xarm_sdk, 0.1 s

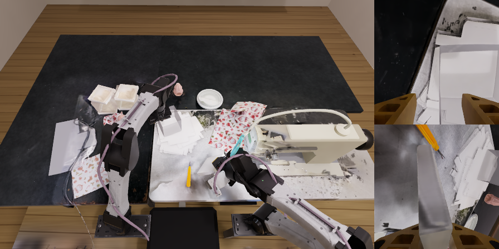R 203 -103 118, 49 44 -75, 54 52 66, 17. L 440 149 110, 22 11 -97, 39 -92 -1, 40. Camera -83 30 889, 53 -2 -85, -1 -100 1
right.set_servo_cartesian([203.1, -103.3, 117.7, 138.5, 0.9, 133.1])
right.set_gripper_position(150)
left.set_servo_cartesian([440.4, 149.1, 110.3, -179.2, -14.0, 22.8])
left.set_gripper_position(363)

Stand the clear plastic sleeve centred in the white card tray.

right.set_servo_cartesian([184.2, -108.1, 118.0, 141.9, -15.4, 113.1])
right.set_gripper_position(136)
left.set_servo_cartesian([437.3, 146.5, 100.9, -179.2, -13.9, 23.7])
left.set_gripper_position(316)
